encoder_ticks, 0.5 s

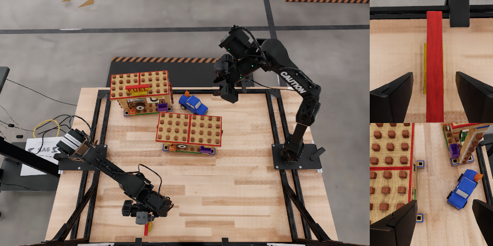R joints -31 104 130 -86 -15 -22, 167 -101 357, 3 55 -84, 100 -8 -2, 53. L joints -33 108 63 -27 25 54, -270 176 46, -50 1 -86, 2 100 0, 40. Camera -296 6 1050, 42 1 -91, 0 -100 -1
1699,3228,3527,1069,1879,1795,53,1672,3282,2766,1741,2338,2668,40

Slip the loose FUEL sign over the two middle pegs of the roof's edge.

1699,3228,3527,1069,1879,1796,52,1647,3336,2762,1811,2330,2639,40
